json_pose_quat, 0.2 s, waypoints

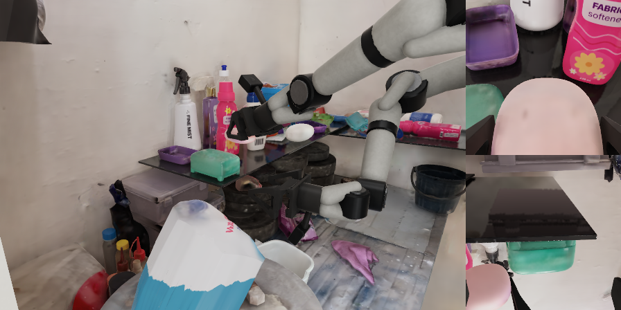R 422 267 283, 100 9 0, -9 100 0, 89. L 534 204 379, 84 -18 -50, -22 -98 -1, 64. Camera 62 841 574, 58 -75 -31, -79 -61 0
{"right": {"position": [0.422, 0.267, 0.283], "rotation": [0.707, -0.030, 0.706, 0.033], "gripper": 0.089}, "left": {"position": [0.534, 0.204, 0.379], "rotation": [0.052, 0.862, -0.095, 0.495], "gripper": 0.064}}

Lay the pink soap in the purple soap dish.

{"right": {"position": [0.423, 0.267, 0.283], "gripper": 0.090}, "left": {"position": [0.550, 0.222, 0.381], "rotation": [0.041, 0.863, -0.078, 0.497], "gripper": 0.059}}
